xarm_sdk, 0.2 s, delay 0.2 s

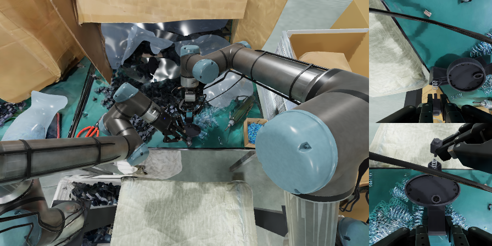R 450 -19 37, -50 3 -87, 0 100 3, 30. L 336 -3 83, -27 -65 -71, 93 -37 0, 15. Camera 102 -32 742, 42 5 -91, 2 -100 -4
right.set_servo_cartesian([450.3, -19.0, 36.6, 178.1, -30.0, -179.0])
right.set_gripper_position(287)
left.set_servo_cartesian([335.6, -2.6, 83.4, -179.7, 45.0, 68.2])
left.set_gripper_position(149)

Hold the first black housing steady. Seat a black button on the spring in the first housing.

right.set_servo_cartesian([450.3, -19.0, 36.6, 178.1, -30.1, -179.0])
right.set_gripper_position(1)
left.set_servo_cartesian([335.0, -3.3, 81.2, -179.8, 44.9, 68.0])
left.set_gripper_position(2)
